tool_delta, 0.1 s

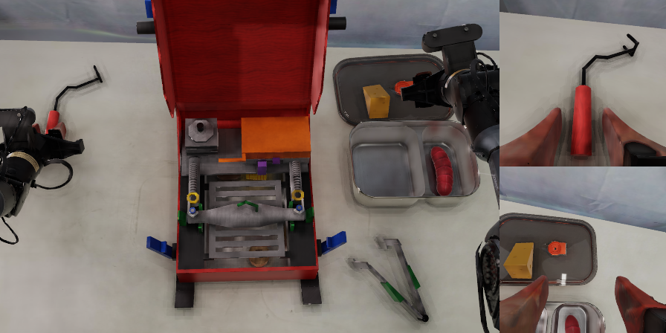R 325 829 558, 14 78 61, 98 -19 3, 67. L -369 965 547, 5 56 83, 100 -9 -1, 40. Camera 985, 0 90 44, 100 0 0

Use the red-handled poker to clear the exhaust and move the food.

R496533477492510495501 L499497504501501502501
